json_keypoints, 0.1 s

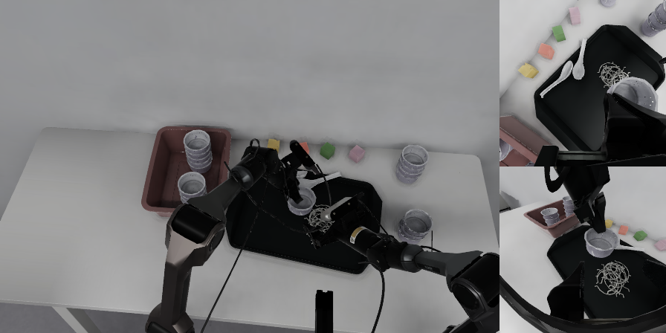R 316 -41 143, 67 55 -50, 64 -77 0, 99. L 396 34 146, 25 -40 -88, -84 -53 1, 5. Camera -322 98 1237, 58 4 -81, 7 -100 0
{"right": {"points": [235.7, -107.1, 202.4, 278.1, 5.0, 142.8, 353.5, -86.4, 142.4]}, "left": {"points": [366.4, 81.7, 251.8, 385.7, 27.1, 145.9, 406.5, 40.3, 145.8]}}

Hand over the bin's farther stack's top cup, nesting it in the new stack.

{"right": {"points": [236.4, -103.8, 204.6, 278.4, 8.4, 144.7, 354.3, -83.7, 144.3]}, "left": {"points": [366.7, 79.4, 253.4, 387.7, 25.5, 147.9, 404.7, 36.1, 147.7]}}
